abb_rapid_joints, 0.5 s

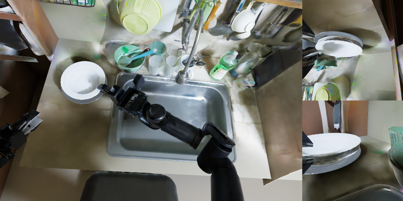R joints -48 -18 74 -82 -138 3 -19, 502 164 73, 42 81 -41, -18 -37 -91, 21. L joints 61 37 45 -127 143 28 13, 320 370 150, 86 -38 -35, 32 -13 94, 40. Camera 150 3 847, 38 -8 -92, 7 -99 12
T_ROB_R: MoveAbsJ [-47.6,-17.9,74.3,-81.7,-138.4,2.5,-18.5], vmax, fine, tool0;
T_ROB_R: g_MoveTo 21.0;
T_ROB_L: MoveAbsJ [60.8,37.1,44.7,-127.4,142.7,28.3,12.7], vmax, fine, tool0;
T_ROB_L: g_MoveTo 39.8;

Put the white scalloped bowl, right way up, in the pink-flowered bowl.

T_ROB_R: MoveAbsJ [-45.8,-28.7,71.0,-98.0,-140.5,-0.1,-24.3], vmax, fine, tool0;
T_ROB_R: g_MoveTo 39.9;
T_ROB_L: g_MoveTo 39.9;
